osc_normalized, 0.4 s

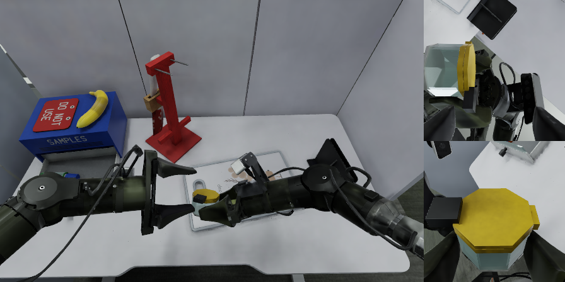R 183 2 241, 1 89 -45, 68 -33 -65, 51. L 190 41 311, 25 -91 -34, 66 -10 74, 65. Camera -11 -10 699, 63 2 -78, 1 -100 -2

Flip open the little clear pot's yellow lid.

[0.001, 0.001, -0.007, -0.004, 0.005, 0.000, 0.17, 0.092, -0.042, 0.071, -0.002, -0.004, 0.004, -0.31]
